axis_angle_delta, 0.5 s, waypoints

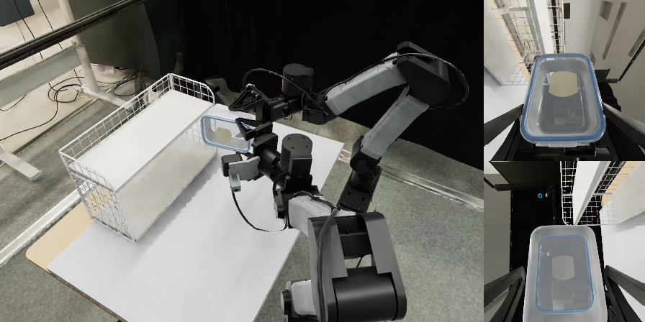R 314 -48 252, 52 85 -2, -2 -1 -100, 98. L 276 -7 252, 92 -38 -2, 1 -2 100, 91. Camera -19 528 774, 34 -63 -70, -88 -48 0

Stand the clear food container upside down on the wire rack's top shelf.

right position: -0.3 0.5 0.2; rotation: 0.09 -0.06 0.99 0.8; gripper: 9.0
left position: 0.0 0.0 0.0; rotation: -0.59 0.46 -0.67 0.7; gripper: 8.1
